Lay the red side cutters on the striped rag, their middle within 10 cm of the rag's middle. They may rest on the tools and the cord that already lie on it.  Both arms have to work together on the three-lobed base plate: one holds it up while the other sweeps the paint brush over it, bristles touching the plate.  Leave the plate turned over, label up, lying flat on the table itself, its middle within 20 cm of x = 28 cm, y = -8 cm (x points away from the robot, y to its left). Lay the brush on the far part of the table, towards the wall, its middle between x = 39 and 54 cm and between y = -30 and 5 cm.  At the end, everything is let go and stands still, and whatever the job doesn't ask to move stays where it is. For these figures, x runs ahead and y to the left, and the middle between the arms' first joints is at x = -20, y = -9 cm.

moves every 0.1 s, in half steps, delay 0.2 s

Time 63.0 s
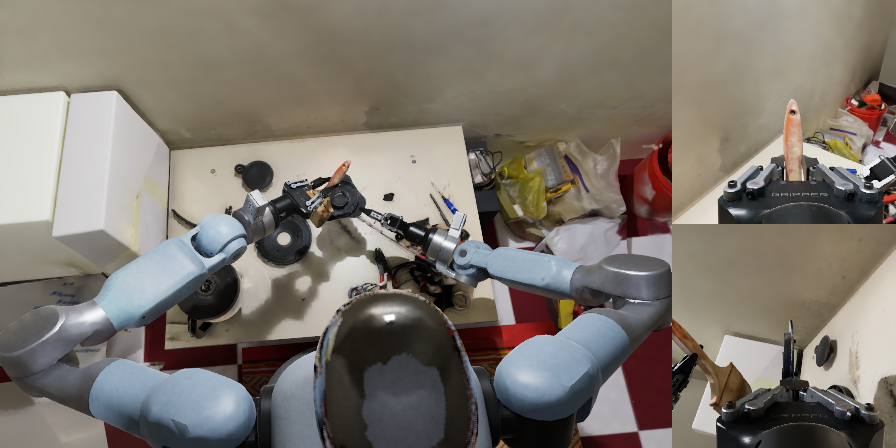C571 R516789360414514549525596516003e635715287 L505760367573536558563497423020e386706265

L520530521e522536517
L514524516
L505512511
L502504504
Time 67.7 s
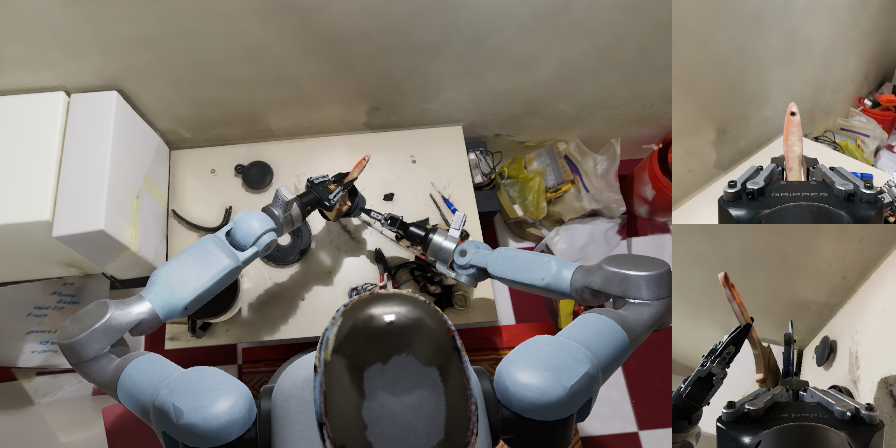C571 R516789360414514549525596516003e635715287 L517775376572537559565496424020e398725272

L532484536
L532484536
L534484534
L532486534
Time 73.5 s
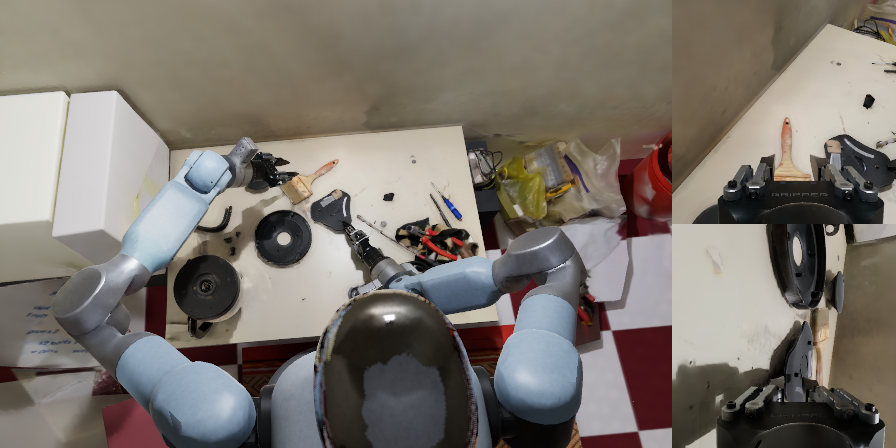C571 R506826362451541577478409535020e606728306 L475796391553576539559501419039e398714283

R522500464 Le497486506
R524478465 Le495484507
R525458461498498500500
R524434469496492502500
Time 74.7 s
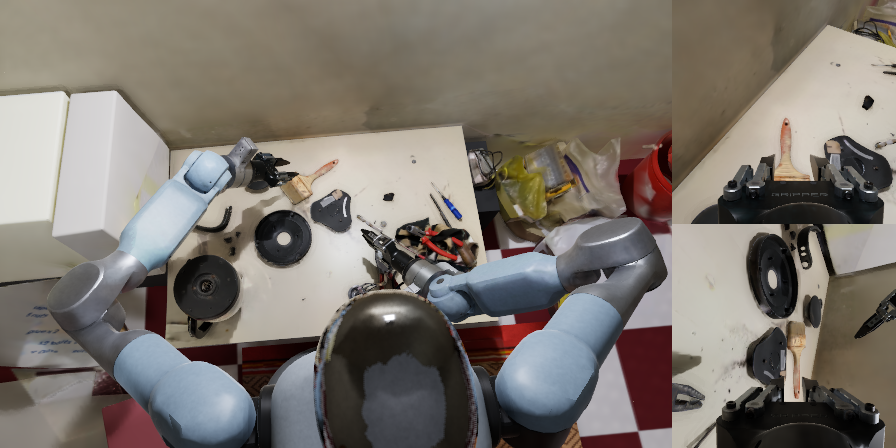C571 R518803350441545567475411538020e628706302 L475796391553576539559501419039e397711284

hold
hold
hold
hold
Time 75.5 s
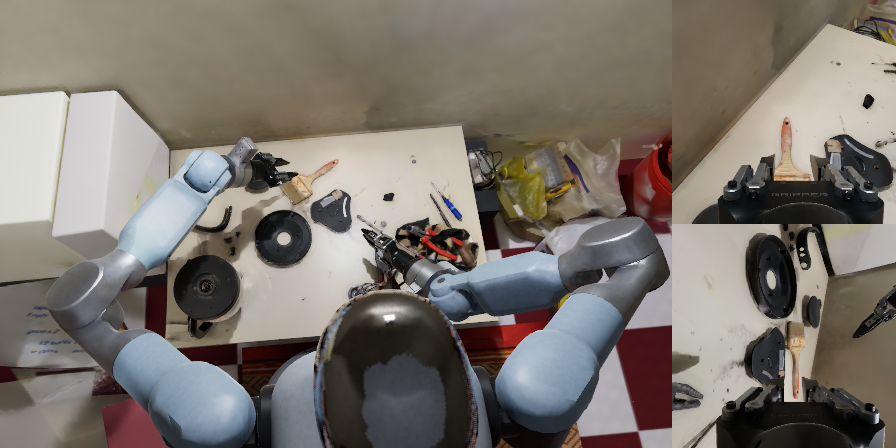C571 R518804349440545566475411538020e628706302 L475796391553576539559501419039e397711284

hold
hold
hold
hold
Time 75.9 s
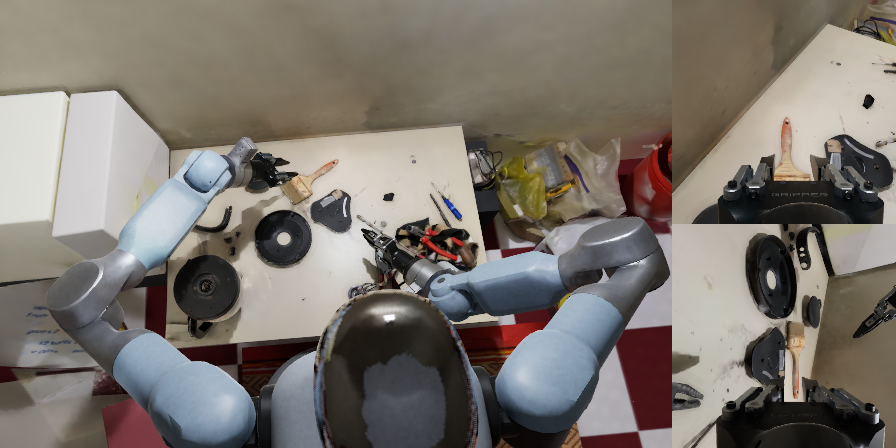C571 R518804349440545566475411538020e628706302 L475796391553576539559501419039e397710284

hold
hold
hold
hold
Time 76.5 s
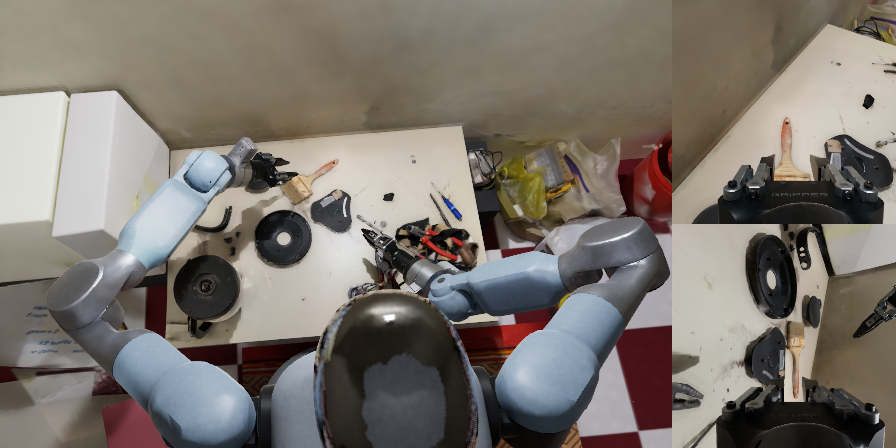C571 R518804349441545566475411538020e628706302 L475796391553576539559501419039e397710284

done
